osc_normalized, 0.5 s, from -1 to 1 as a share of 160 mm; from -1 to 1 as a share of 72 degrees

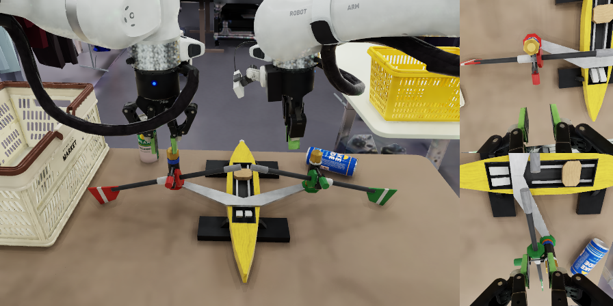R 544 -136 193, 0 -10 -100, 100 3 -1, 27. L 486 128 208, 0 1 -100, 4 -100 -1, 32. Camera -93 -8 585, 83 1 -56, 2 -100 2

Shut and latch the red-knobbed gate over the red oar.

[0.000, 0.000, 0.000, 0.000, 0.000, 0.000, 0.39, 0.001, -0.004, -0.005, 0.000, 0.000, 0.000, 0.26]
